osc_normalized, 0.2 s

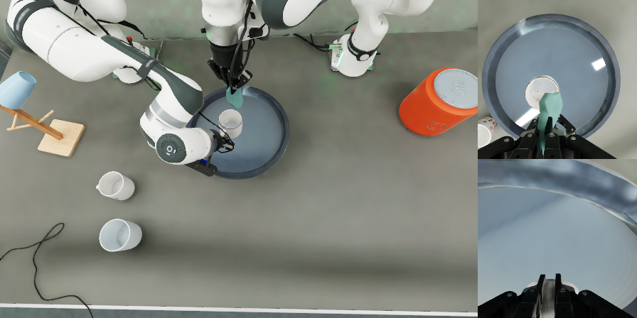R 436 -55 152, -46 23 -86, -44 -90 0, 15. L 378 -9 364, 8 1 -100, 57 82 5, 7. Camera 799 40 936, -34 -5 -94, 0 100 -5

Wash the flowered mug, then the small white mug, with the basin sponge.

[0.002, -0.007, 0.001, 0.001, 0.001, 0.004, 1.00, -0.001, 0.001, 0.000, -0.012, 0.007, 0.002, 1.00]
